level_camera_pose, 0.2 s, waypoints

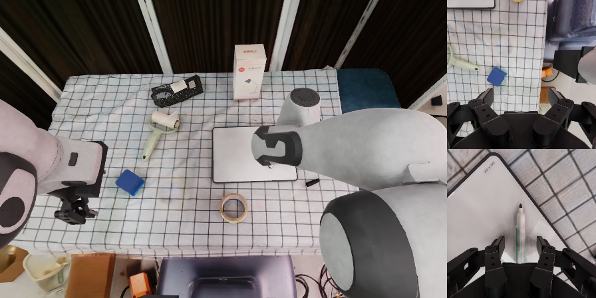R 182 806 355, 0 100 0, 80 0 -60, 50. L -289 517 139, 0 100 1, 2 1 -100, 85. Camera 836, -2 91 42, 100 2 0
R546702339500600500580500440050 L428629285500600501502501400085

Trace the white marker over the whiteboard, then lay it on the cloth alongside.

R545702339500600500579500439010
